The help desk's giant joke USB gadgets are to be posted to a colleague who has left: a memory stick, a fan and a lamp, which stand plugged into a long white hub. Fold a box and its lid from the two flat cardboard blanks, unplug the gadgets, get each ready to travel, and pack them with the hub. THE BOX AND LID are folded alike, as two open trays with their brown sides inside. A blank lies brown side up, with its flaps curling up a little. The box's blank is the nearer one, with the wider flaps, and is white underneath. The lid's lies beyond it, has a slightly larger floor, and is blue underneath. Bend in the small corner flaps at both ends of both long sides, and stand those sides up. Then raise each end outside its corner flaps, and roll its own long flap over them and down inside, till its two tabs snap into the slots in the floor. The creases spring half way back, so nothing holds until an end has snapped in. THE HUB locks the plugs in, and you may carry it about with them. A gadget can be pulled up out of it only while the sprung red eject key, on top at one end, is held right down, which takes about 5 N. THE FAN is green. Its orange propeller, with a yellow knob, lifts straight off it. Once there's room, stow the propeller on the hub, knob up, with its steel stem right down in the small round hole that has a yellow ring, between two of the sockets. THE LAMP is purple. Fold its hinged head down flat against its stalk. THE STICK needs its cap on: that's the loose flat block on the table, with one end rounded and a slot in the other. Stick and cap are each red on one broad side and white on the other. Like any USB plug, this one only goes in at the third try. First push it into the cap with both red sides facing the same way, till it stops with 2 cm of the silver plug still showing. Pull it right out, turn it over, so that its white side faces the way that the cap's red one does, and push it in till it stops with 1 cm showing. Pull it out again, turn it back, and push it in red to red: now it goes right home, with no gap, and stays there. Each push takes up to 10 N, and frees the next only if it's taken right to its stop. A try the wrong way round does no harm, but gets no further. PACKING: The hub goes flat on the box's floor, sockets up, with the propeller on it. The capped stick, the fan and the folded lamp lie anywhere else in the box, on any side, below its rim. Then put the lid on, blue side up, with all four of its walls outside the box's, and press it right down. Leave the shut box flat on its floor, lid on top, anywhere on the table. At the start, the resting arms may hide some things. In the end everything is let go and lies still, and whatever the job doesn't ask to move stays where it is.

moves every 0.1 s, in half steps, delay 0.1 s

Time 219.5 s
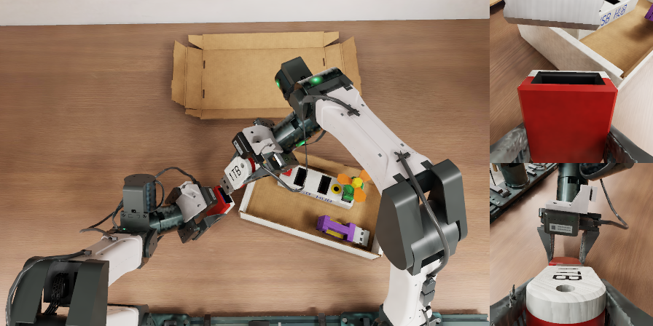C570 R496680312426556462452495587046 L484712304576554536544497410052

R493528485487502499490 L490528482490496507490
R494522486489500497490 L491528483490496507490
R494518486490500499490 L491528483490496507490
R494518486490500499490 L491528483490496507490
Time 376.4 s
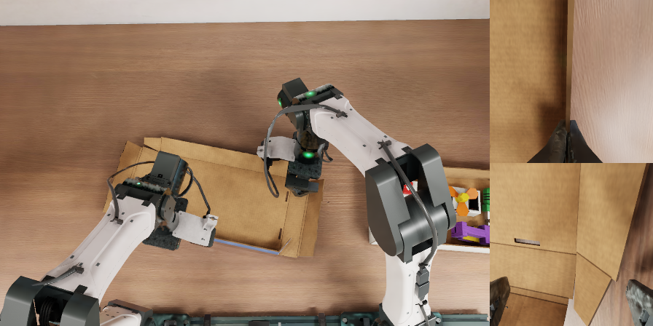C570 R529714320496598480519520596090 L459715290499600499479499402003

R520492491 L496514490
R520492491 L494514492
R520492491 L494514492
R520492491 L496514490
R520492491 L496514490
R520492491 L496514490
R520492491 L494514492
R515492493 L494514492
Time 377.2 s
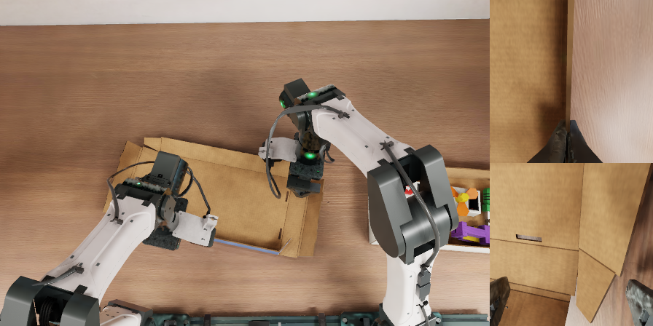C570 R530713320496598480519520596090 L459715290499600499479499402003

R510496496 L496514490
R506500497 L496514490
R504502496 L494514492
R504502496 L496514490
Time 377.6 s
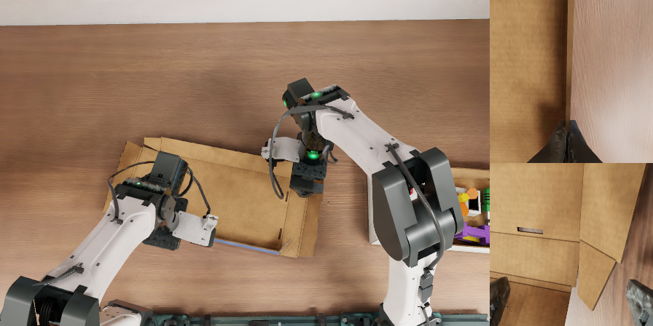C570 R531712319497598481519520596090 L459715290499600499479499402003

R504502496 L496514490
R503500497 L496514490
R503500497 L494514492
L494514492
L496514490
L496514490
L496514490
R504498482500502500500 L494514492
R505496466500506500500 L496514490
R492490465 L496514490
R475484471 L494514492
R461484477 L496514490
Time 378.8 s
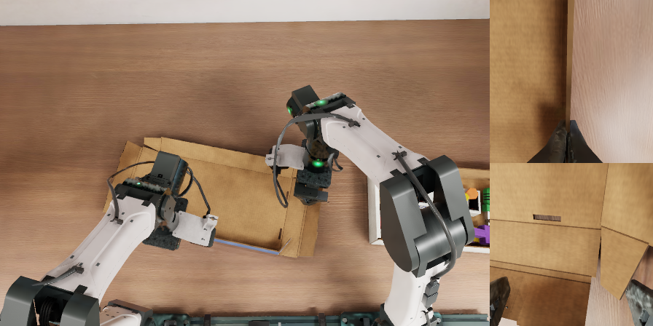C570 R533711315497598481520519596090 L459715290499600499479499402003

R451486475 L496514490
R463492484 L494514492
R472498489 L494514492
R490470502499502504500 L496514490
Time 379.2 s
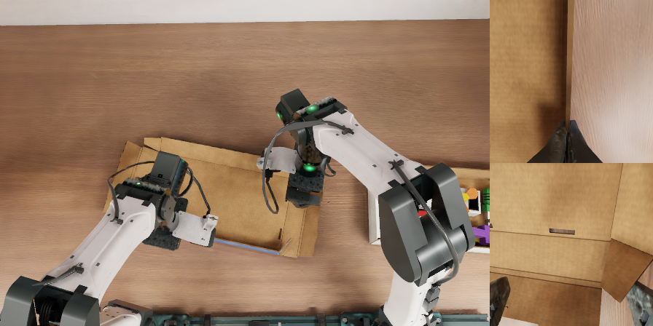C570 R529709313498599483521517596090 L459715290499600499479499402003

R502442510500502508500 L496514490
R520442519512506522500 L496514490
R534454531525508535500 L494514492
R550476520526508539500 L496514490
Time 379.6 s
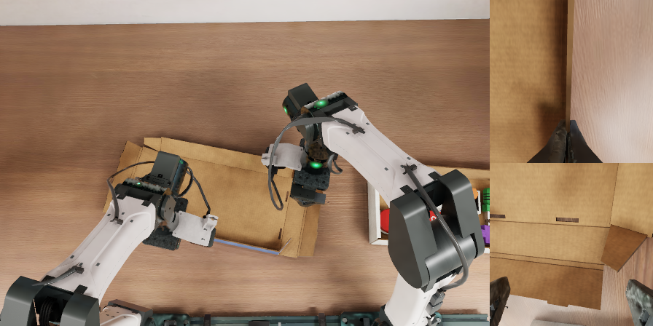C570 R533702315490599489524513596090 L459715290499600499479499402003

R552498503519504538500 L496514490
R547512498518500539500 L494514492
R544514498519500541500 L496514490
R531518497518498545500 L496514490
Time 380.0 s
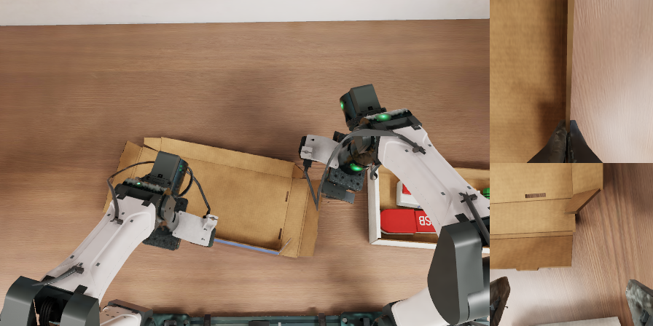C570 R546702317472596505529503596090 L459715290499600499479499402003

R515522495518496548500 L494514492
R496536493515492551500 L496514490
R481544490512490554500 L494514492
R463548492506490548500 L496514490
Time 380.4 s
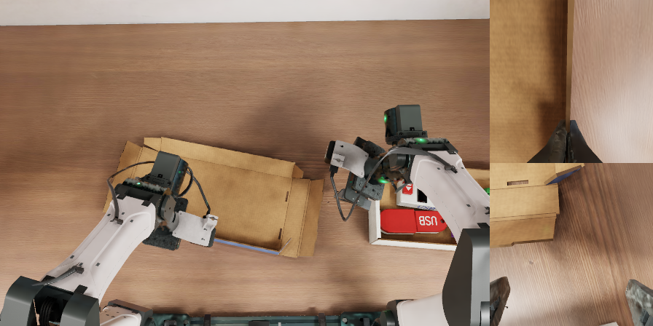C570 R551708317453587518531497595090 L459715290499600499479499402003

R450556494501490540500 L496514490
R456542491495492528500 L494514492
R469524486492496520500 L496514490
R463504495493498513500 L496514490
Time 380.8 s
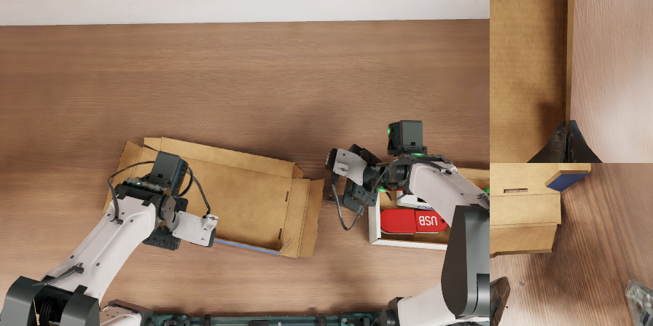C570 R547714317442579519529498596090 L459715290499600499479499402003

R455498501495498511500 L494514492
R448488502493498510500 L494514492
R449478504492500509500 L496514490
R449470509493502507500 L496514490
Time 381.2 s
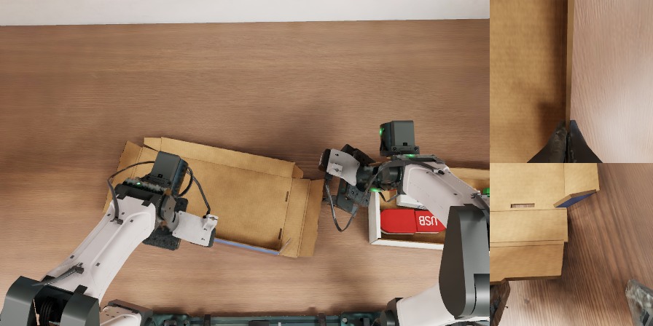C570 R543714317440578517527499596090 L459715290499600499479499402003

R447460518497504506500 L496514490
R459466522500504506500 L494514492
R475476517497504506500 L494514492
R496494513497504506500 L496514490
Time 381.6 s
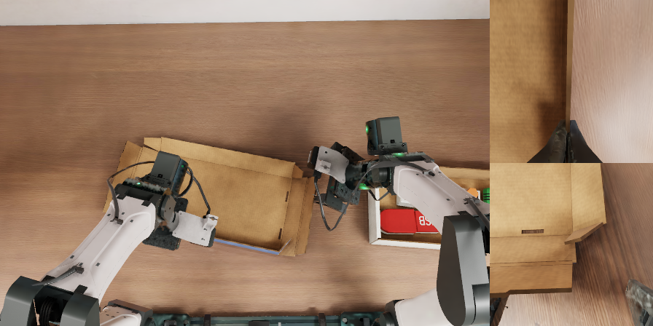C570 R537711317440578516527501596090 L459715290499600499479499402003

R506502511 L496514490
R510508507 L494514492
R509510506 L496514490
R499516501 L494514492
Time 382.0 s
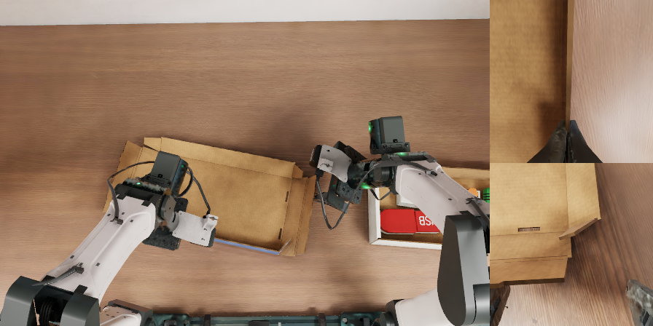C570 R539711318440578518529500596090 L459715290499600499479499402003

R493522499497496506500 L494514492
R490528496494498506500 L496514490
R490532493492498506500 L496514490
R490532493492498506500 L494514492
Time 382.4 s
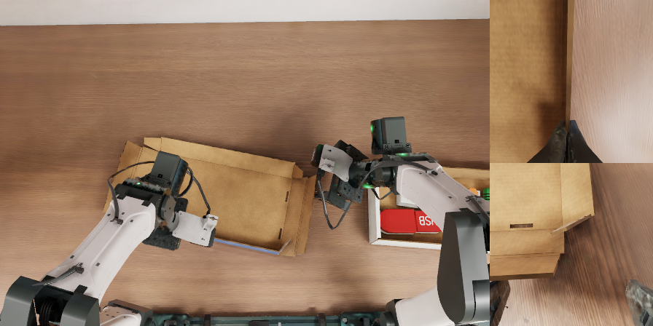C570 R540712319440578519528498596090 L459715290499600499479499402003

R490530490492498506500 L494514492
R490524490492498506500 L494514492
R490518490492498506500 L496514490
R490516493494498506500 L496514490
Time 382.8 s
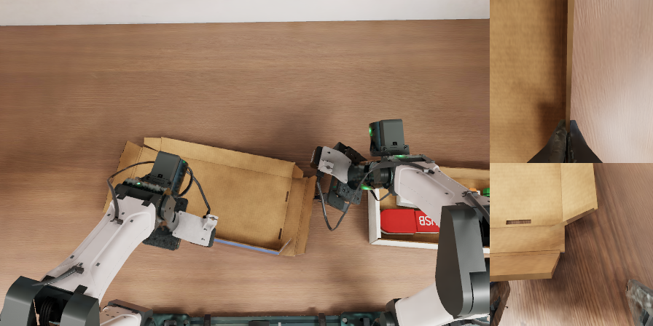C570 R540714319440578519528499596090 L459715290499600499479499402003

R490516493494498506500 L494514492
R490514493492498506500 L494514492
R490514493492498506500 L496514490
R490514493492498506500 L496514490
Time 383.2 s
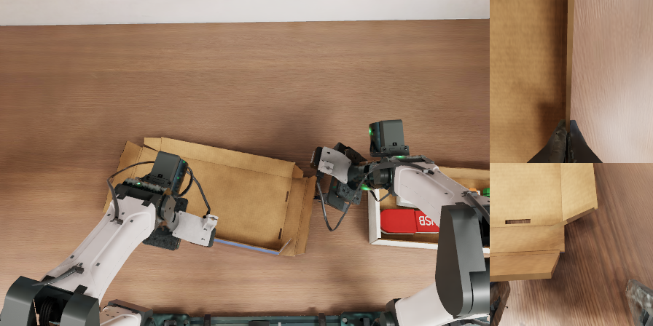C570 R540714319440578519528498596090 L459715290499600499479499402003

R490512493493498504500 L494514492
R490512493494498506500 L494514492
R490512493492498506500 L496514490
R490512493492498506500 L496514490
R489512495494498506500 L494514492
R489512495494498506500 L494514492
R490512493492498506500 L496514490
R490512493492498506500 L494514492
R490512493492498506500 L494514492
R490512493492498506500 L496514490
R490512493493498504500 L496514490
R490512493493498504500 L494514492
R490512493492498506500 L494514492
R490512493492498506500 L496514490
R490512493492498506500 L496514490
R490512493492498506500 L496514490
R490512493492498506500 L494514492
R490508496496498504500 L494514492
R493500499 L496514490
R496498501 L496514490
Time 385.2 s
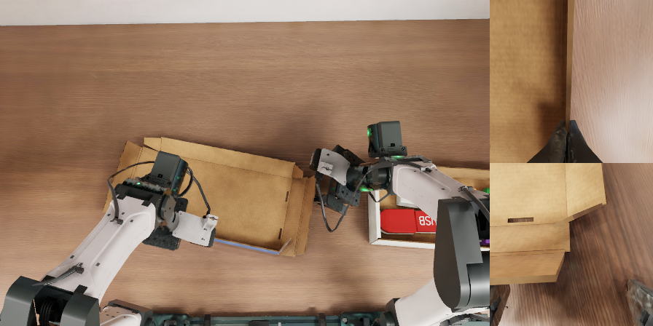C570 R539716318439577516528502596090 L459715290499600499479499402003

R497498503 L496514490
R497498503 L494514492
R487500504499486496500 L494514492
R478502509498472490500 L496514490
R471500519503462486500 L496514490
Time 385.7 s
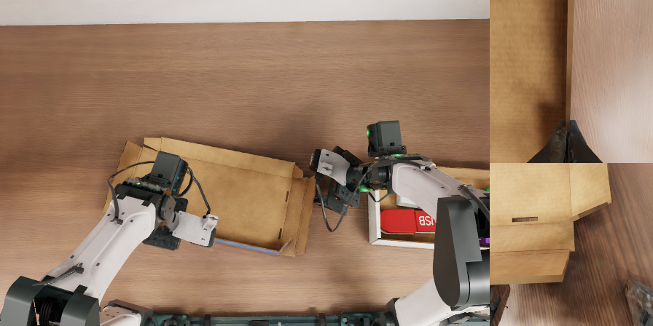C570 R538717317439578512525505597090 L459715290499600499479499402003

R468496527510456481500 L494514492
R474496527510456479500 L494514492
R478496526508456474500 L496514490
R482496527507456473500 L496514490
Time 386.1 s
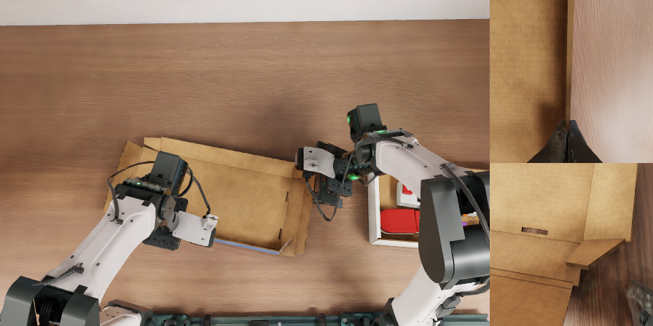C570 R533716318445583495502508600090 L459715290499600499479499402003

R484496529508456472500 L496514490
R485496527508456472500 L494514492
R486498526508456472500 L496514490
R485498527511456472500 L494514492
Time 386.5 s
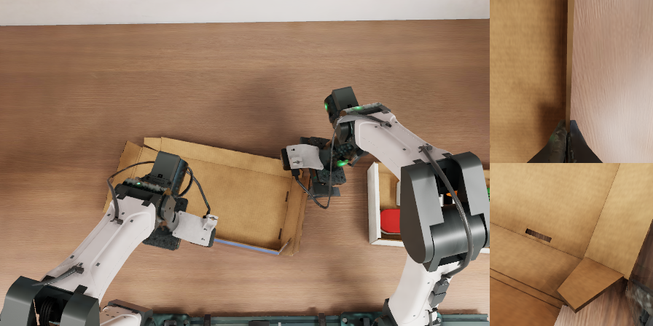C570 R530715319457589483483511598090 L459715290499600499479499402003

R485498527511458472500 L494514492
R491498524511470480500 L496514490
R496500521511482488500 L496514490
R496500504510490493500 L496514490
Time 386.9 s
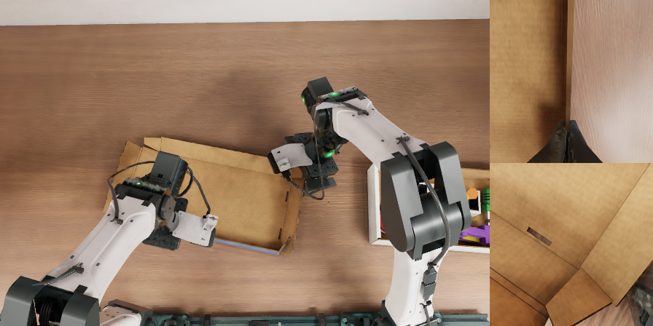C570 R528715321472593477466512593090 L459715290499600499479499402003

R493502487507492496500 L494514492
R493500485504494496500 L496514490
R494496489504496496500 L496514490
R493486482517496503500 L496514490
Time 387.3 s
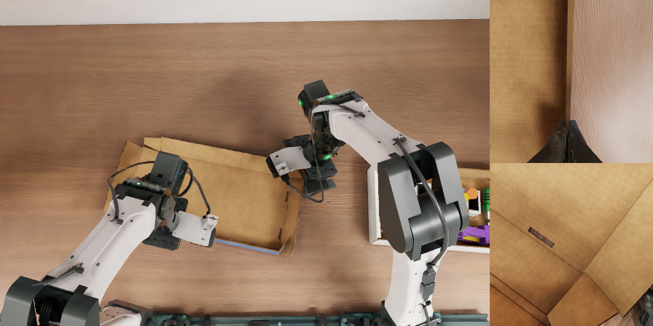C570 R528716320474594477464513593090 L459715290499600499479499402003

R490480468527498507500 L496514490
R490478468521498507500 L494514492
R487478462513498504500 L494514492
R485488461507498504500 L496514493
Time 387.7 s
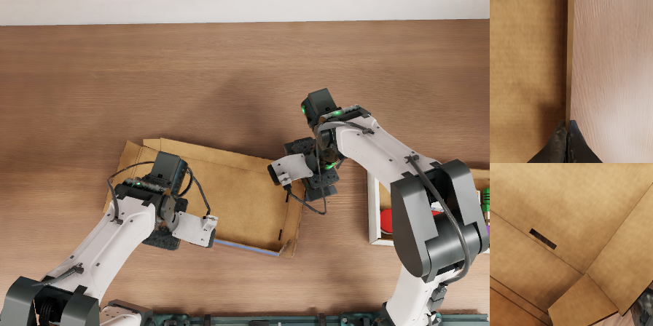C570 R528715318471595489463500593090 L459715290499600499478499402003

R485492458 L496514493
R485492463503498503500 L496514493
R485494472 L496514493
R488494478 L496514493
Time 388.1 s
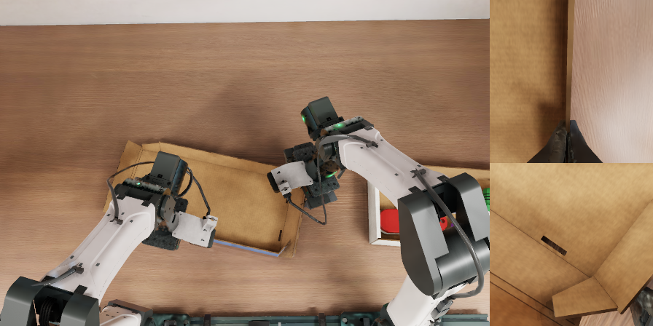C570 R527714314471595493463496593090 L459715289499600499478499403003

R484492482494508494500 L496514493
R480490483490518487500 L496514493
R477488489490520487500 L496514493
R473488496490528490493 L496514493
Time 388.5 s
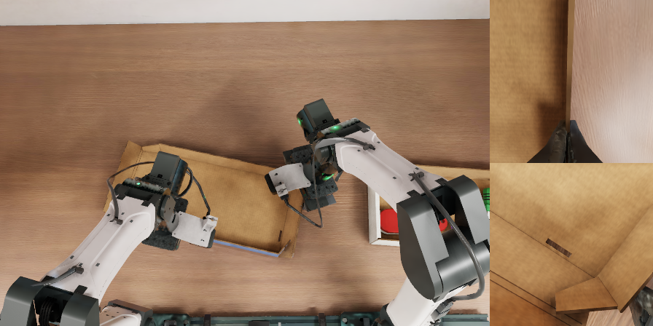C570 R527713313475597493467499594090 L459715289499600499478498403003

R469492498490536493493 L496514493
R470494499491532494500 L496514493
R473494499493522499500 L496514493
R476496499496512501500 L496514493
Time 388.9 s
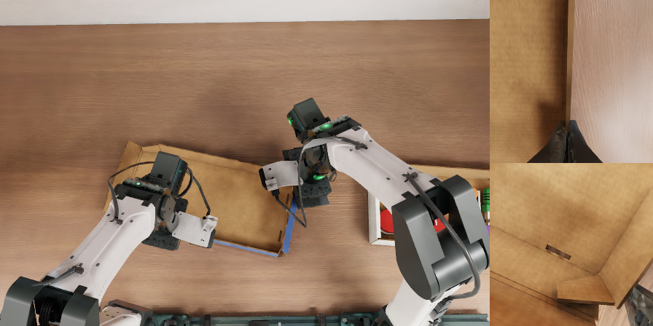C570 R526712313480598492480504598084 L459715289499600499478498403003

R477496500497506503500 L496514493
R479496499 L496514493
R479496499 L496514493
R479498499 L496514493
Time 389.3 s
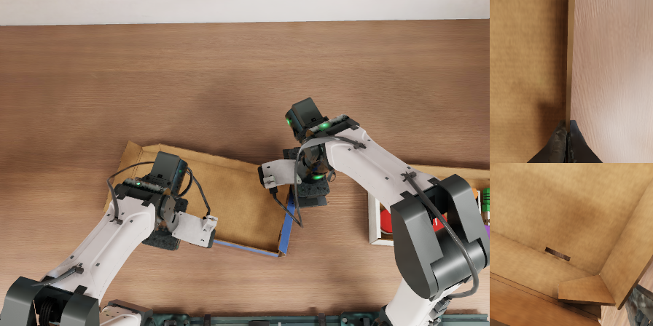C570 R525712313480598492484505599084 L459715289499600499478498403003

R480498500 L496514493
R480496500 L496514493
R480496500 L496514493
R480498500 L496514493
R480496500 L496514493
R480496500 L496514493
R480496500 L496514493
R480498500 L496514493
R479498499 L496514493
R480498500 L496514493
R482498499 L496514493
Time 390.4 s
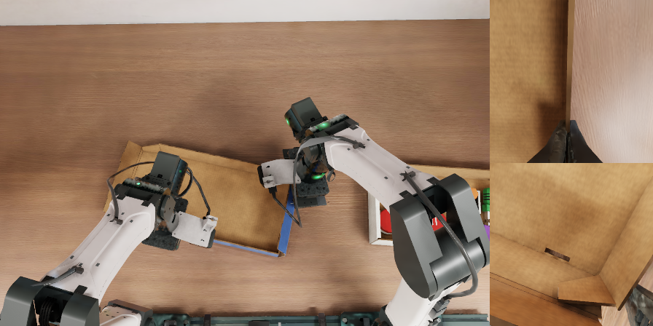C570 R525712313481598492485505599084 L459715289499600499478498403003

R482496499 L496514493
R482496499 L496514493
R482496499 L496514493
R482498499 L496514493
R482498499 L496514493
R482498499 L496514493
R482496499 L496514493
R482498499 L496514493
R483498497 L496514493
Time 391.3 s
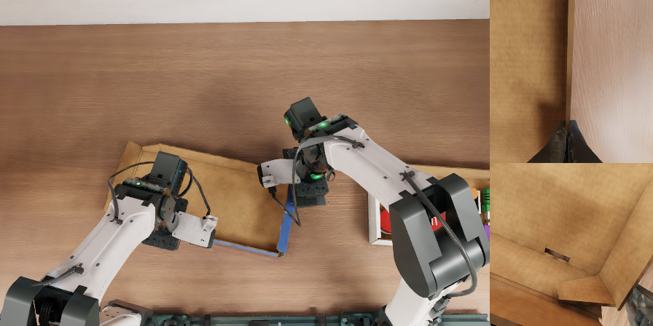C570 R525712313481598491485506599084 L459715289499600499478498403003

R483498497 L496514493
R483498497 L496514493
R483494495493502504500 L496514493
R483490492485506505500 L496514493
R481486493480510503500 L496514493
R480486492476512505500 L496514493
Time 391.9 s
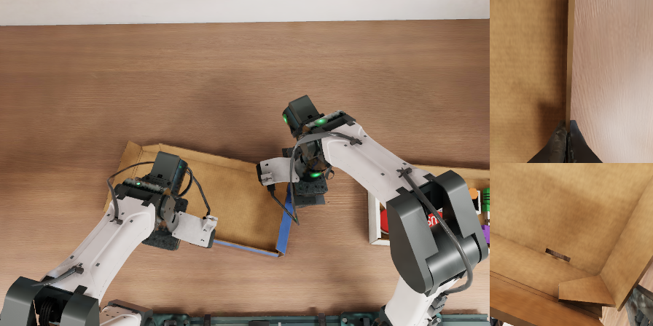C570 R525712313482598488487510599084 L459715289499600499478498403003

R481488493483508506500 L496514493
R483492495492506509500 L496514493
R483490495487510510500 L496514493
R483488495482516510500 L496514493
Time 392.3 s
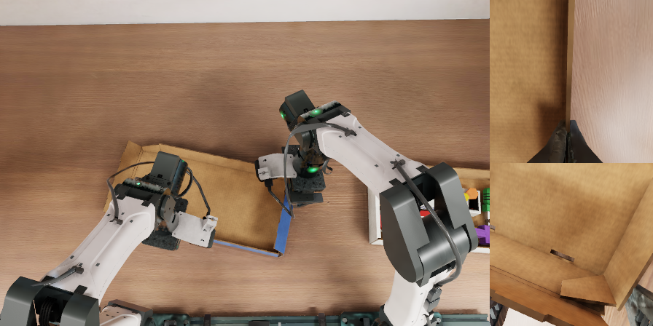C570 R524711313484597482491517598084 L459715289499600499478498403003

R482486496478520509500 L496514493
R483486497478522509500 L496514493
R486488497483518509500 L496514493
R487490499490512507500 L496514493
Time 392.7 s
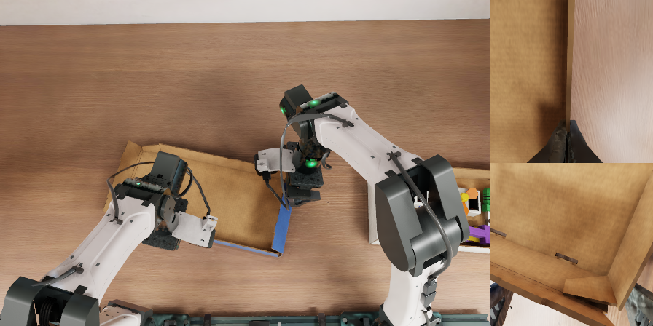C570 R523710312482595474499526597084 L459715289499600499478498403003

R489490497492520509500 L496514493
R489492497489532509500 L496514493
R489494497490540507500 L496514493
R489498497494546506500 L496514493
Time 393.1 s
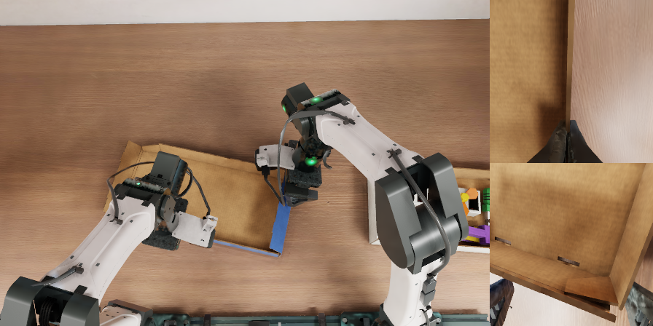C570 R523709313478594472508530595084 L459715289499600499478498403003

R493504493503544503495 L496514493
R498504493513544498495 L496514493
R501500493510532498500 L496514493
R506500491504520496500 L496514493
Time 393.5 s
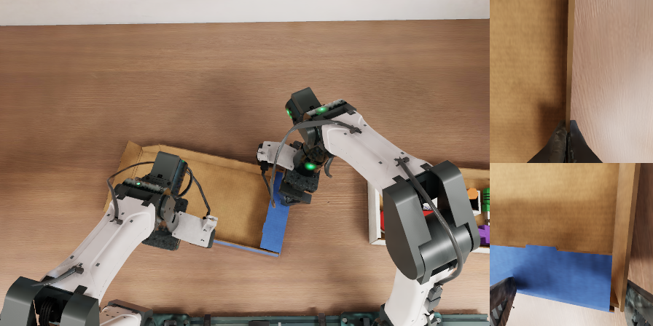C570 R521710313471594481526527593080 L459715289499600499478498403003

R506504491500510494500 L496514493
R508504491501506496500 L496514493
R508504491501504496500 L496514493
R508504491 L496514493
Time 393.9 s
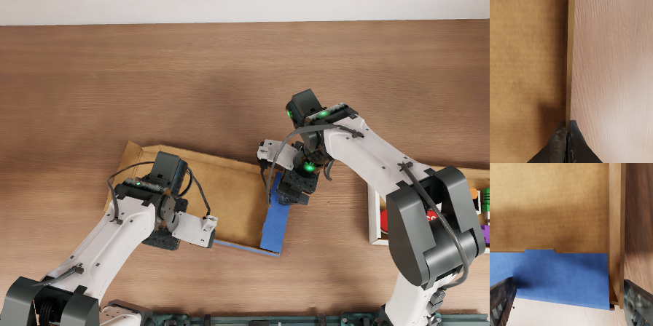C570 R521710313470594483531526592080 L459715289499600499478498403003

R508504491 L496514493
R508504491 L496514493
R508504491 L496514493
R508504491 L496514493
R508504491 L496514493
